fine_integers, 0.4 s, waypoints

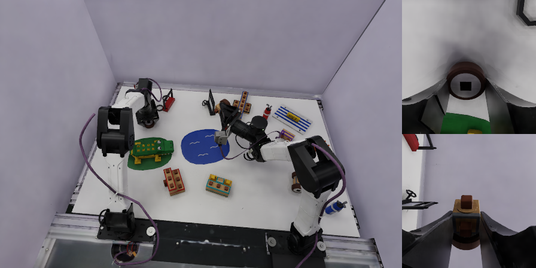R 454 -8 203, 53 85 1, 0 -2 100, 31. L 496 331 18, 34 14 -93, 38 -92 0, 51. Camera -135 50 882, 56 2 -83, 7 -100 3
45442,-842,20285,5561,18892,19245,3086,49589,33060,1828,-29539,-5865,-5717,5079

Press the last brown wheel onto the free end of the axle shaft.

45389,-748,20965,5610,18594,19105,0,49205,32095,4884,-29957,-6169,-6116,1044
